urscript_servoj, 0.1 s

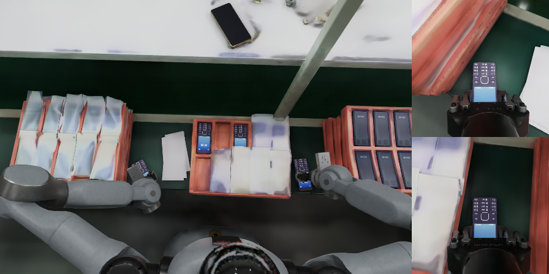R joints -148 -19 67 114 112 -24 31, 362 -338 18, 26 4 -96, 14 -99 -1, 54. L joints 156 29 -64 -125 -137 -32 -54, 333 304 17, 37 20 -91, 50 -86 1, 54. Camera 79 53 1328, 31 1 -95, 3 -100 0
servoj([-2.5794, -0.3298, 1.1682, 1.9866, 1.9563, -0.4102, 0.5362]) # right
rq_move(120) # right
servoj([2.7223, 0.5075, -1.1222, -2.1860, -2.3876, -0.5543, -0.9395]) # left
rq_move(120) # left

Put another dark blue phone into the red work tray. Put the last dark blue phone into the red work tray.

rq_move(151) # right
servoj([2.7172, 0.5117, -1.1153, -2.1858, -2.3909, -0.5564, -0.9365]) # left
rq_move(151) # left
